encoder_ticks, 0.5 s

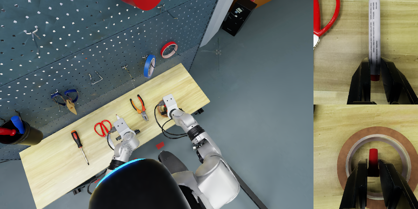R joints -20 -22 2 12 31 43 -6, 300 -209 27, 62 -1 -78, -4 -100 -3, 14. L joints -40 8 -39 21 -65 30 59, 293 29 20, 51 6 -86, 11 -99 0, 14. Camera 115 -42 766, 29 -17 -94, -48 -88 1
1824,1800,2070,2181,2399,2540,1978,14,1590,2142,1606,2282,1304,2389,2715,14

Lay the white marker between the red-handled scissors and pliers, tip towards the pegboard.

1813,1810,2084,2251,2370,2476,1991,0,1580,2129,1592,2332,1329,2358,2677,0
